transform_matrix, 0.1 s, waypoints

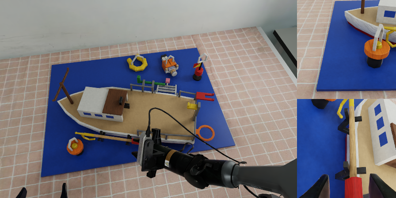R 259 13 115, 60 62 -51, 76 -26 59, 36. L 176 288 128, 93 -5 -35, -8 -100 -6, 101. Camera 14 24 779, 53 -10 -84, -19 -98 0
right matrix: -0.236 0.764 0.601 0.259 0.741 -0.259 0.620 0.013 0.629 0.591 -0.505 0.115; gripper: 0.036
left matrix: 0.349 -0.075 0.934 0.176 -0.078 -0.996 -0.051 0.288 0.934 -0.055 -0.353 0.128; gripper: 0.101

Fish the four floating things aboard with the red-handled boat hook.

right matrix: -0.246 0.759 0.603 0.261 0.739 -0.256 0.623 0.015 0.627 0.599 -0.498 0.117
